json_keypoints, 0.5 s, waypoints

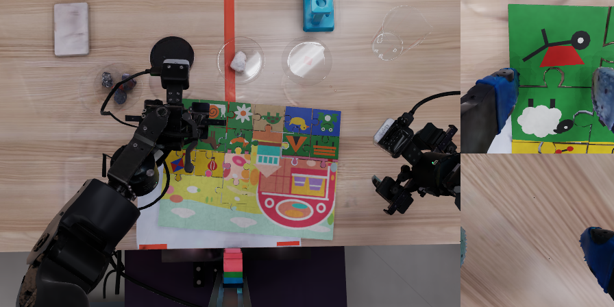R 226 -266 77, 21 23 -95, 76 -64 1, 66. L 324 89 21, 26 -2 -97, -7 -100 0, 41. Camera 160 3 848, 11 0 -99, -2 -100 0
{"right": {"points": [201.1, -293.9, 191.3, 193.0, -238.4, 76.8, 258.7, -293.8, 77.5]}, "left": {"points": [292.5, 91.4, 136.5, 321.5, 58.8, 20.6, 325.8, 119.6, 20.6]}}

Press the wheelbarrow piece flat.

{"right": {"points": [201.0, -293.8, 191.2, 192.9, -238.4, 76.7, 258.6, -293.8, 77.5]}, "left": {"points": [308.9, 88.0, 135.9, 340.5, 73.1, 20.6, 342.7, 95.3, 20.5]}}
